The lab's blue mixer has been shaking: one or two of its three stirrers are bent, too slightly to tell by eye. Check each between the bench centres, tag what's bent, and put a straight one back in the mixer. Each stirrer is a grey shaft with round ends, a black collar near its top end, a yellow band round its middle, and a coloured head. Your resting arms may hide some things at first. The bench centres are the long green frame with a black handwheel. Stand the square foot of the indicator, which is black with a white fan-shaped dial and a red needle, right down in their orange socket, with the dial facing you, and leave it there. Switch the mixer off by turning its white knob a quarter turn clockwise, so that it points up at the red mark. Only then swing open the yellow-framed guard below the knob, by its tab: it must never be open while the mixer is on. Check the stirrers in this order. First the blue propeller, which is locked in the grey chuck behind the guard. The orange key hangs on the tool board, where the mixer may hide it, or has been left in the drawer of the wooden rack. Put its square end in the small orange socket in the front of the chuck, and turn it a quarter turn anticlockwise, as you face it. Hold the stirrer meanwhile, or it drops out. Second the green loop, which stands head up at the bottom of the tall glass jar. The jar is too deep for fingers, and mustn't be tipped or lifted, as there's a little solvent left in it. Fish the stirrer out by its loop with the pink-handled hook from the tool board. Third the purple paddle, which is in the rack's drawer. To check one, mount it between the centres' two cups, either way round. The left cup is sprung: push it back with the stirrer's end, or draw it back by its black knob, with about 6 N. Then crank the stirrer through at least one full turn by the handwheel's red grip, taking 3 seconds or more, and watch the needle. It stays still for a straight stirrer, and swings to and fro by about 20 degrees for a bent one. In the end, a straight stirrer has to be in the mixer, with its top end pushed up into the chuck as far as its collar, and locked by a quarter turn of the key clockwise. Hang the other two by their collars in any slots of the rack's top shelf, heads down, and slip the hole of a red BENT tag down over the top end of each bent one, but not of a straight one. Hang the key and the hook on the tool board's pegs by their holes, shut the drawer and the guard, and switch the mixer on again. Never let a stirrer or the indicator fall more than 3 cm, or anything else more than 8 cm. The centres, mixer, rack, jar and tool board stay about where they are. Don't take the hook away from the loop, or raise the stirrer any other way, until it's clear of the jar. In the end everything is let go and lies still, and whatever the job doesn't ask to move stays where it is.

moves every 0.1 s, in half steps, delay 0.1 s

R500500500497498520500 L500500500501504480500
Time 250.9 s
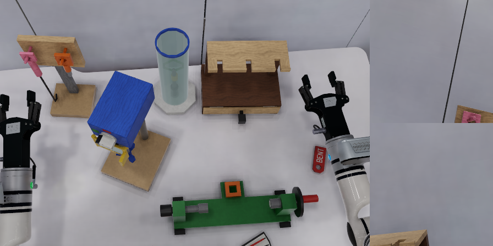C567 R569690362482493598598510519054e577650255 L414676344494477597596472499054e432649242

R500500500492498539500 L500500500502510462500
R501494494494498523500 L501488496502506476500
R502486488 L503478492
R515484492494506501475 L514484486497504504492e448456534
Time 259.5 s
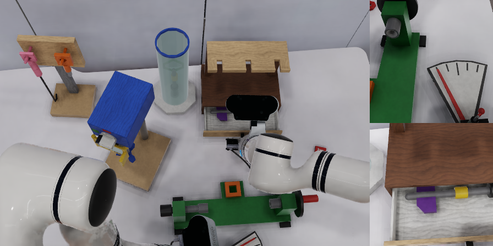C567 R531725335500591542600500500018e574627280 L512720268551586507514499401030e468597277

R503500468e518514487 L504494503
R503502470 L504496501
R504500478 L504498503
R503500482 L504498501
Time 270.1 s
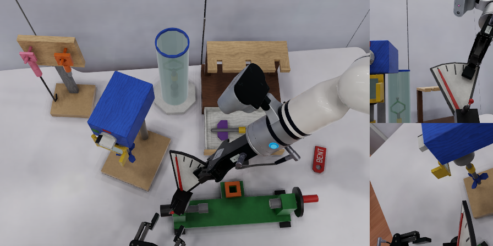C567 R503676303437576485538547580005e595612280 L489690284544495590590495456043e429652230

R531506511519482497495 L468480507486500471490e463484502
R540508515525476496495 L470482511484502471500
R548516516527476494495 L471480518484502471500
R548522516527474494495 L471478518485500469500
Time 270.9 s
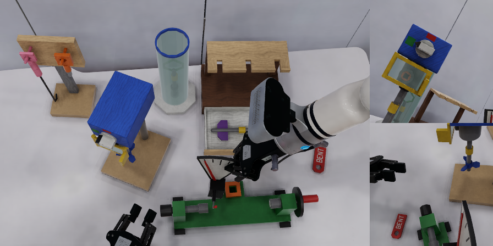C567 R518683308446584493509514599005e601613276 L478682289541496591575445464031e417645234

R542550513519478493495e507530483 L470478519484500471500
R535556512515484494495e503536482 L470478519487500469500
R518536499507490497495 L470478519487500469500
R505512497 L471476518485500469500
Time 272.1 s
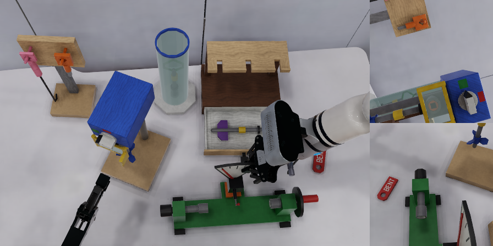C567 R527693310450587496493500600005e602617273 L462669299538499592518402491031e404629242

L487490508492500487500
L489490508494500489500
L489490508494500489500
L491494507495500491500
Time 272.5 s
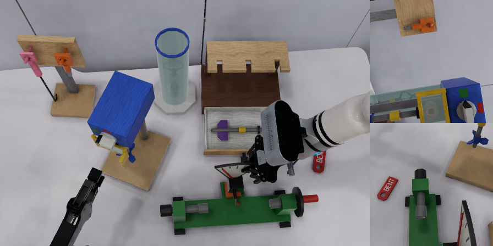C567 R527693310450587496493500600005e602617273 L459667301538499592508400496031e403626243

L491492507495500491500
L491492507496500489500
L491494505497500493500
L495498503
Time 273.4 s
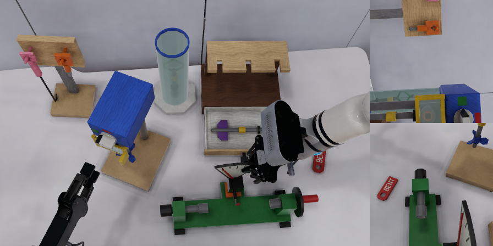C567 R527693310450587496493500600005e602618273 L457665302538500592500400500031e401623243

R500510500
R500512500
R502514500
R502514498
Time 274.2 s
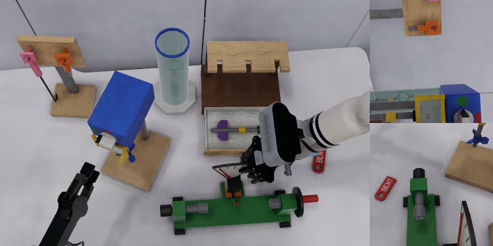C567 R526696311449586497493500600005e601619273 L457665302538500592500400500031e401623243

hold
hold
R504502499
R507500497500502502495
R509502495
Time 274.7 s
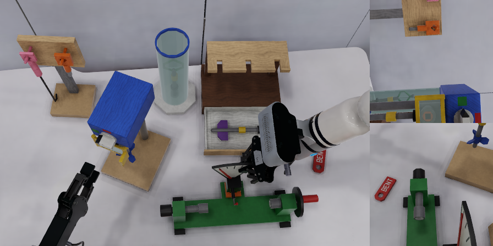C567 R526696311449586497493500600005e601619273 L457665302538500592500400500031e401623243

R509504495497502504495
R507506497
R505512497
R503516496
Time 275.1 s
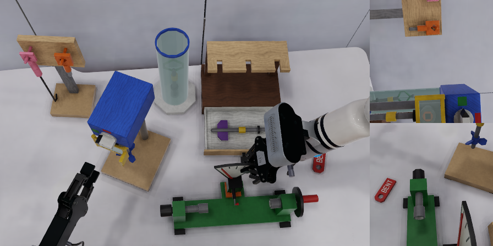C567 R526696311447585497494500600005e602620272 L457665302538500592500400500031e401623243

R500500500
R500500500500500500495
hold
hold
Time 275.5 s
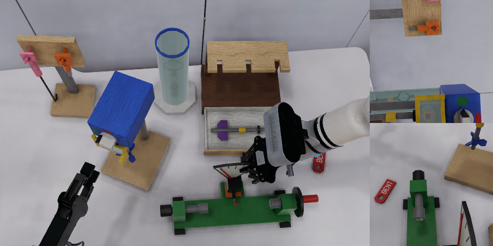C567 R526696311447584497494500600005e602620272 L457665302538500592500400500031e401623243

hold
R504500499
R505500497498500502495
R505504497
R505510497
R500512498
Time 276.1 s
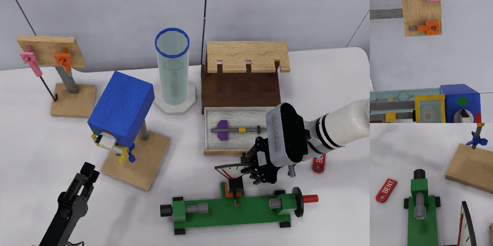C567 R527696311446584496493500600005e602621271 L457665302538500592500400500031e401623243

R500514498
R500510498
R502512500
R502514500
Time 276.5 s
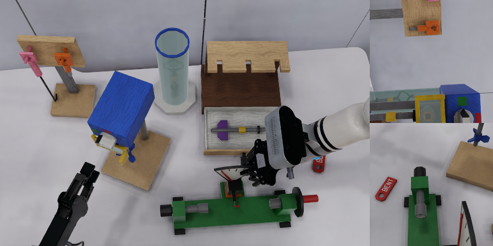C567 R526698310446584496493500600005e602622271 L457665302538500592500400500031e401623243

R500512498
R500510498
R502510500
R502508500
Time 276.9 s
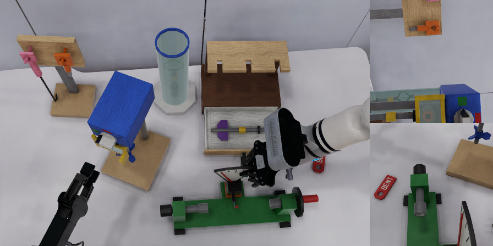C567 R526700310446584496493501600005e602623271 L457665302538500592500400500031e401623243

R500500500
hold
hold
hold
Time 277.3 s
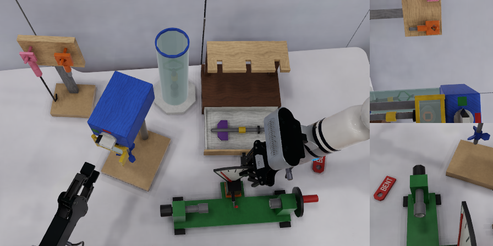C567 R526700310445584496494501600005e601623271 L457665302538500592500400500031e401623244

R500502500500500500517 L503500507
R500502500500500500517 L508500515
R508488499500500500514 L513498531
R514476500 L518498537
R516476503 L517498531
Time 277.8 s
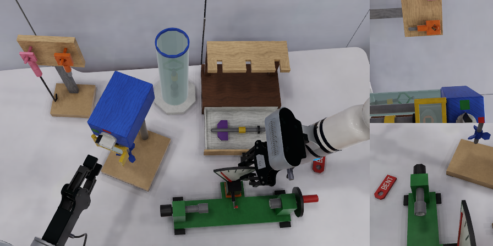C567 R527699310446584496493501600021e602622271 L459665306538500593500400500031e402622246

R514480502 L516498525
R512482500 L513500522
R510484500 L511500520
R508486499 L507500517
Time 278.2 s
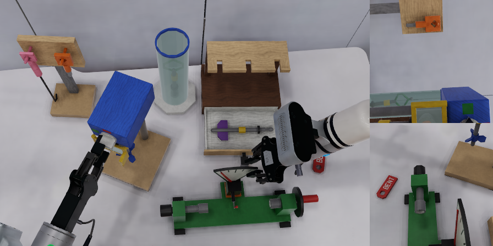C567 R530695311446584496494500600021e604620270 L461665312538500593500400500031e404622249

R506488499 L508498515
R506490499 L506498511
R504494499 L508500511
R500496500 L508500513
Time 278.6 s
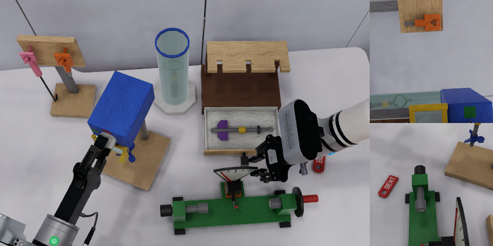C567 R531694311446584496494500600021e605619270 L462665314538500593500400500031e405621250

L505500509500500500476
L502500502500500500476
L502500500500500500487
hold
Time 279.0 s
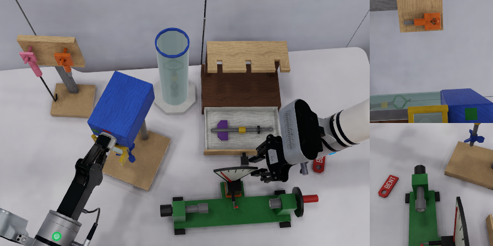C567 R531693311446584496494501600021e605619270 L463665316538500593500400500010e405621251

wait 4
L502500500517500543500
L502500500535500585500
L502500500538500591500
L502502500538500591500
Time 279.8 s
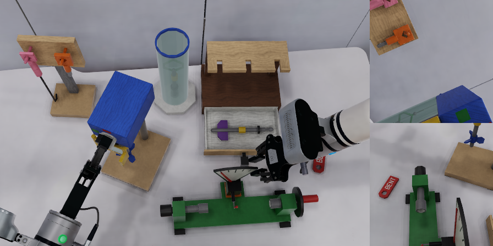C567 R531693311446584496494501600021e605619270 L463665316538500593541410483010e406621252

L502502500538500591500
L502502500537500593500
L502502500537500593500
L500502500538500591500
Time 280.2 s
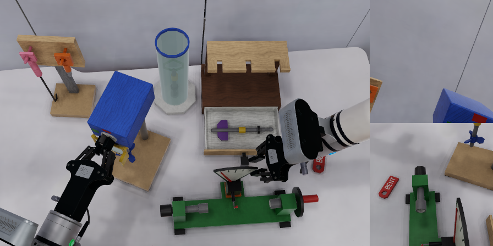C567 R531693311446584496494501600021e605619270 L463665316538500592587468464010e408620255

L500502502520500550500
L500502502502500511500
hold
hold
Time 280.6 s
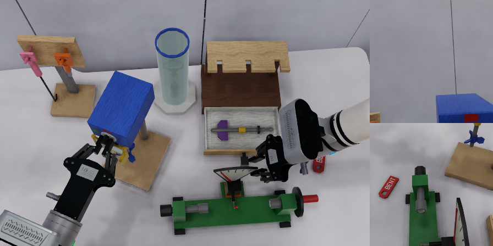C567 R531693311446584496494501600021e605619270 L463664316538500592592500462010e409620256

hold
hold
L500502500500500500520
L500502500500500500520
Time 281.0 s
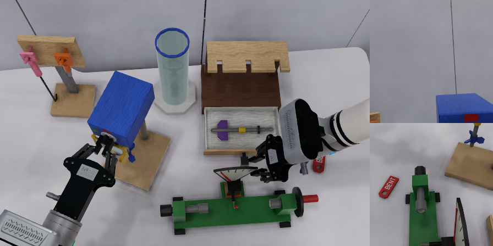C567 R531693311446584496494501600021e605619270 L463665316538500592592500462013e409620257

L500502500500500500515
hold
hold
hold
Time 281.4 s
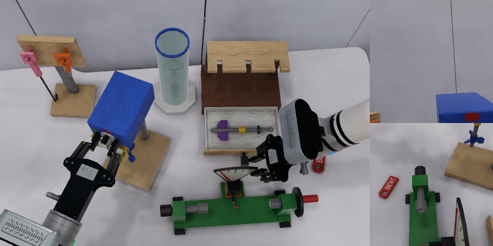C567 R531693311446584496494501600021e605619270 L463665316538500592592500462030e409620256

hold
L490500476
L480500450
L479506456487508504492
L482510473477516506492
L484502489476518508495
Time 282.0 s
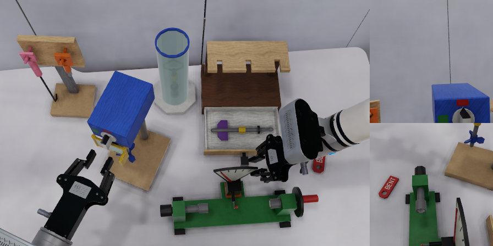C567 R531693311446584496494501600021e605619270 L460667308542507590591498458026e406617255

L485502491476520510500
L488500498474518508500
L488498502472516508500
L489496504471514505500
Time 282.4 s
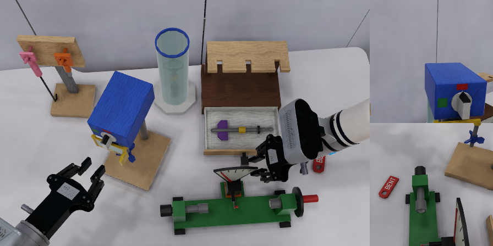C567 R531693311446584496494501600021e605619270 L458670305553528580585491447023e404599259

L488492510471512505500
L492492511471510505500
L494490513471510503500
L496492510471508505500
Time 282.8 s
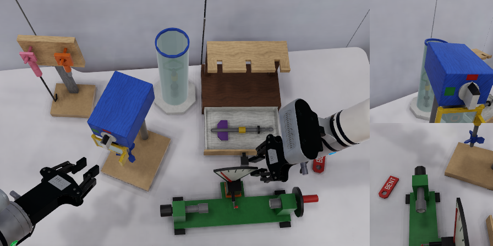C567 R531693311446584496494501600021e605619270 L455671305557548567581478446023e409580261

L498492512474508508500
L507490509478506511500
L511492508481504517500
L521492506485500520500
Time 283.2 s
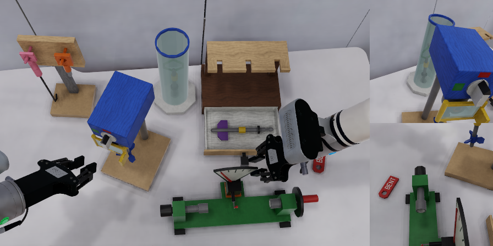C567 R531693311446584496494501600021e605619270 L454671306555564554581472449023e417566262

L528492505486498522500
L532494501490494527500
L534494502493494527500
L529494497495494517500
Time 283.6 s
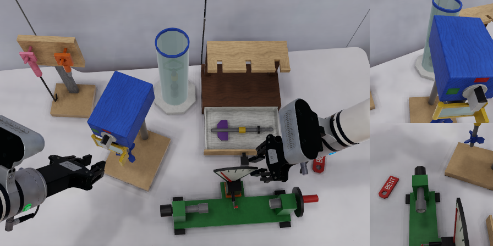C567 R531693311446584496494501600021e605619270 L458671307541577549588482455023e430554261

L522496500497496516500
L521500497495496515500
L521498497497498516500
L519498497498498514500
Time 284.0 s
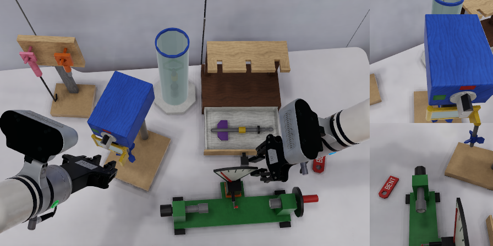C567 R531693311446584496494501600021e605619270 L462670307529583548591491459023e444549261

L515500496498498510500
L515500496498498510500
L515500496496498512500
L512500498497500508500
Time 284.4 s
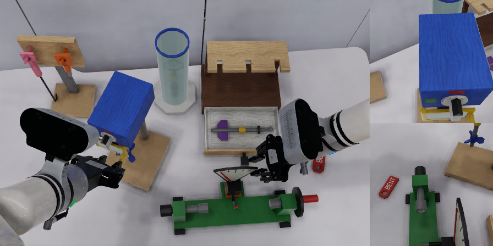C567 R531693311446584496494501600021e605619270 L465670306521586547593498462023e454547259

L504498501
hold
hold
hold
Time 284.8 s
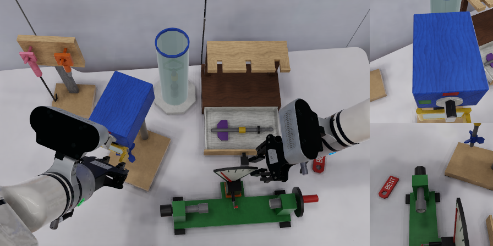C567 R531693311446584496494501600021e605619270 L466670306519587546593500462023e458547259

L503510505
L507520509
L509538518
L510550524
L505542517
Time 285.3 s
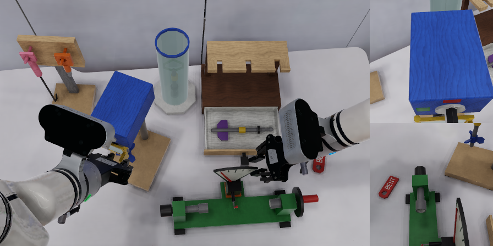C567 R531693311446584496494501600021e605619270 L467675309519586547593500462023e460551262

L503528507
L502514502500500502483
L502506500500500500483
L502500500500500500492
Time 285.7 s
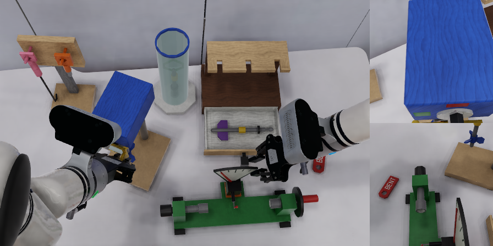C567 R531693311446584496494501600021e605619270 L468680311519587546593500462011e463556266

hold
hold
hold
L500500502500500500506
hold
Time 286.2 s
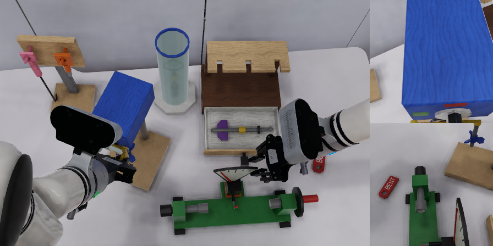C567 R531693311446584496494501600021e605619270 L468680311519587546593500462006e463556266

L495500495498516502500
L490500486495530503500
L486500486493536503500
L484500485493536503500
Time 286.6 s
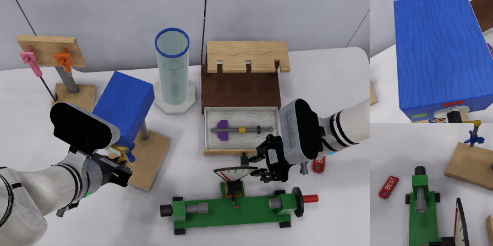C567 R531693311446584496494501600021e605619270 L467680309523588541586501450007e455555266

L480500485495536503500
L480500487495536503500
L480500487495538505500
L480500489495542507500
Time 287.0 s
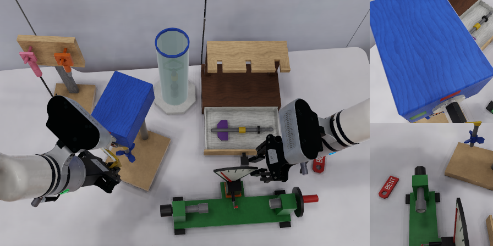C567 R531693311446584496494501600021e605619270 L463680306530590530571500430006e442554265

L483500491495540507500
L483502491497538508500
L483502493497538506500
L481502495497538506500
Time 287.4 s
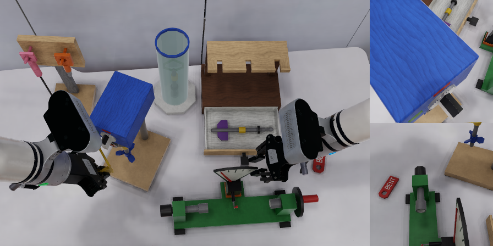C567 R531693311446584496494501600021e605619270 L459680304532593518549500413006e446556267

L480502497497538508500
L480502497497536508500
L480502499497536508500
L480502501499538508500
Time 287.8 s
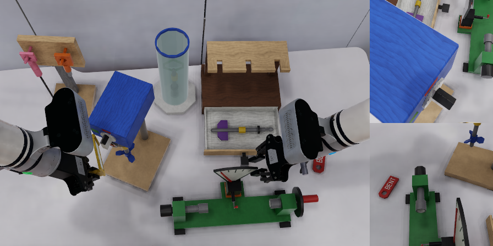C567 R531693311446584496494501600021e605619270 L455680304531595508524500403006e447560270

L480502501499538506500
L481502503499536506500
L481502505499536508500
L481502505501536508500
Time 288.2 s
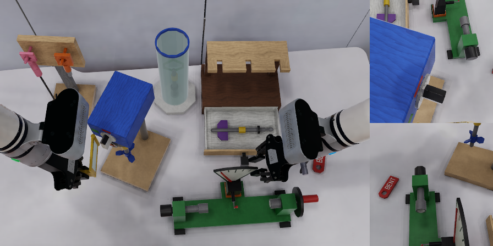C567 R531693311446584496494501600021e605619270 L450680304527596499497500400006e448563272

L483502507501536506500
L483502507501536506500
L484504510501536506500
L484504510501536506500
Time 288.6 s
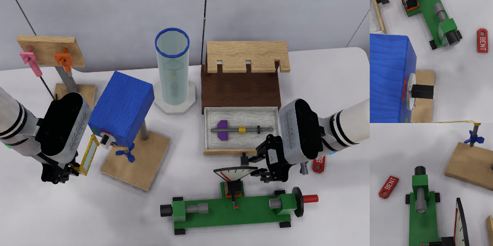C567 R531693311446584496494501600021e605619270 L446680306520598494470500405006e448567273

L486504510503536507500
L486502510503536507500
L488502510501532506500
L490504509501528504500
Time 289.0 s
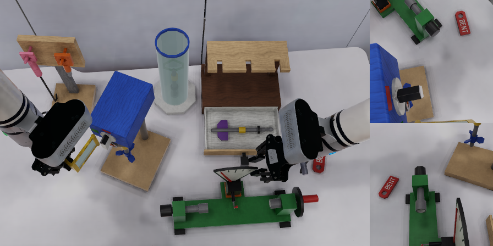C567 R531693311446584496494501600021e605619270 L443680309513599492447500415006e449569274

L493504507501524504500
L495504507501522504500
L494504509502524502500
L494504509504524503500
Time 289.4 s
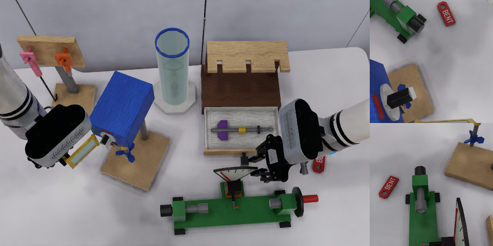C567 R531693311446584496494501600021e605619270 L441680311509599492432500427006e450571275

L497504504502512502500
hold
L501502496
L501502496
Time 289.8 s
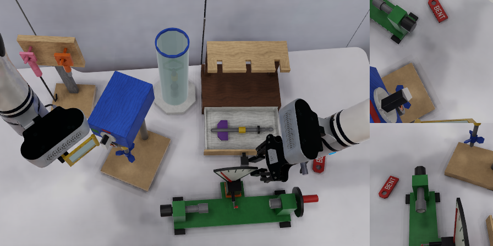C567 R531693311446584496494501600021e605619270 L440680312507599493427500432006e450571275

L501504496
L501502496
hold
L501502496
R482480499499508504508 L501502496498500500516
R464458500498518510508 L500502498498500500516
R447462503504520511505 L500484502500500500511
R440476504507520507500 L497466504
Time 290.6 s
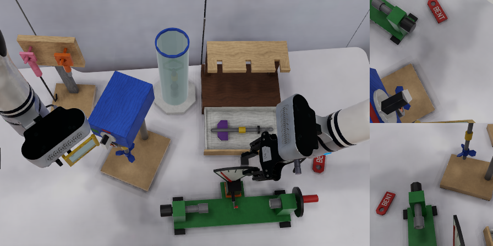C567 R526688311442581501503501600029e606618269 L441680312507599492426500432020e451571275

R435480503507518507500 L497454508
R430482507509518510500 L486466534509506506525
R426484506509518510500e477530502 L480482560515510509525
R424484506509518510500e471534505 L477488567516512511515
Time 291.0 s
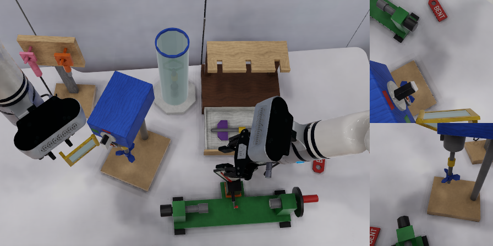C567 R513684313439578514519498598029e605620269 L439673316505600496425501434036e451569274

R422490503508518511500 L477496563516516511500
R422494505510516514500 L479500564518518511500
R433496503508514513500 L483502554515514509500
R433504501505514517500 L489496545515518509500
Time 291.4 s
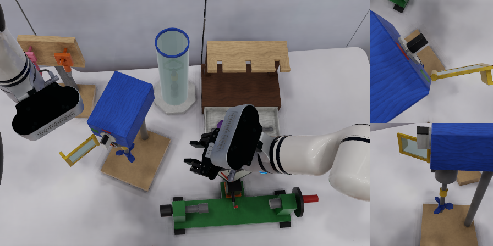C567 R498682315436572527534494594029e599628269 L436672330499600508418503443045e451571275

R429514502506516523500 L493490541517524509500
R446512497503512519500 L499488530513518504500
R448518498503514521500 L498484534513520504500
R436522506504518525500 L498484538517526507500
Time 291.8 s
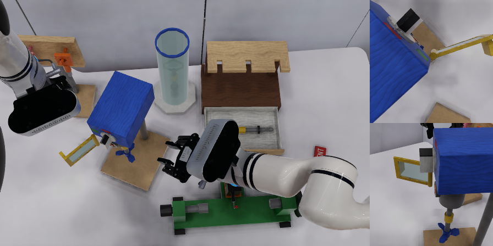C567 R486684316430561537544495590029e592639263 L435671337496598519410504457045e452569275

R452520496501512518500 L499486530513516504500
R464508496500508514500 L499484530513518504500
R471510503502508512500 L499482540519528507500
R480510499501506508500 L498480546521528508500
